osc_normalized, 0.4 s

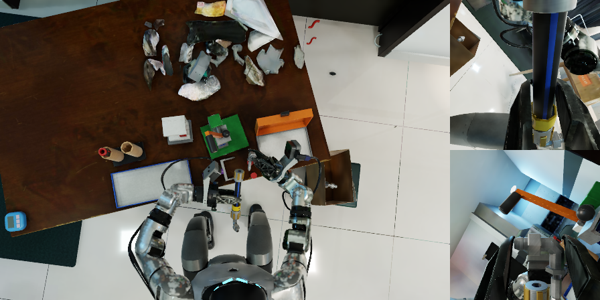R 344 -81 188, 50 72 48, 55 17 -82, 43. L 224 -34 117, -13 -99 -7, -54 1 84, 18. Camera 261 5 1189, 10 -1 -99, -5 -100 0

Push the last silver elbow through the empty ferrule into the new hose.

[0.017, 0.103, 0.084, 0.000, 0.000, 0.000, 1.00, 0.000, 0.000, 0.000, 0.000, 0.000, 0.000, 1.00]
